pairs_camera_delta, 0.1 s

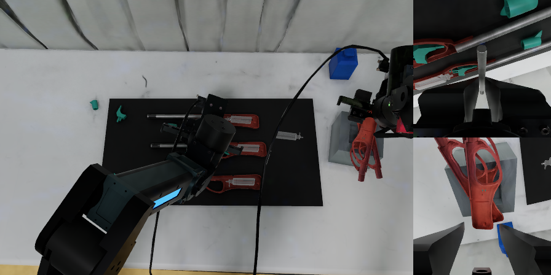R 331 -39 778, 14 5 99, -94 -31 15, 46. L -7 -29 882, 3 -45 89, -94 -31 -12, 7. Camera 853, -2 -37 -93

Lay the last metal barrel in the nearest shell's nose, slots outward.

R: position x=+0 y=+0 z=+0 grip=+1 | L: position x=-11 y=+13 z=-18 rotation rx=+1.4 ry=-2.5 rz=-22.5 grip=-7
